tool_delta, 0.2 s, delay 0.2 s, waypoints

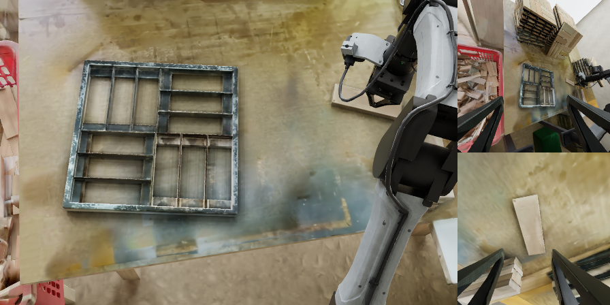R 359 771 472, 2 100 2, 40 -3 91, 73. L -314 499 271, 32 62 72, 87 -50 4, 98. Camera 852, 8 92 39, 100 -8 0

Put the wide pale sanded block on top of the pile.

R514506501499501485501 L500501500500500500500
